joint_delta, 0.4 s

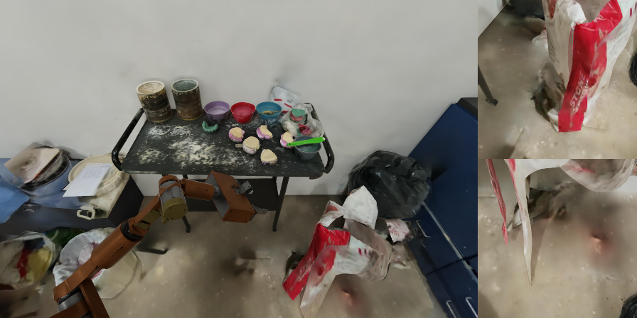R joints 72 -91 -72 -114 24 28 -6, 363 -456 -170, 64 0 -77, 0 -100 -1, 84. L joints 26 95 -57 -94 -31 70 0, 644 -42 32, 24 -75 -62, -89 -42 16, 84. Base. Camera 294 -2 593, 69 2 -73, 1 -100 -2

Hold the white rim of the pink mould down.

L369481549534421563525500 B500500500
